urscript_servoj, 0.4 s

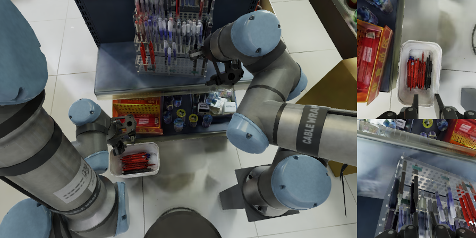R joints -40 -67 -144 -27 67 212, 427 -161 746, 61 12 -79, -20 98 -1, 17. L joints -86 -107 -160 -2 85 90, 261 164 468, 3 -9 -100, -100 -6 -2, 24. Camera -21 -15 1250, 41 -6 -91, -15 -99 0
servoj([-0.6934, -1.1693, -2.5188, -0.4759, 1.1688, 3.6986]) # right
rq_move(205) # right
servoj([-1.5065, -1.8689, -2.7899, -0.0326, 1.4785, 1.5698]) # left
rq_move(185) # left

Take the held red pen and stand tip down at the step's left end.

halt
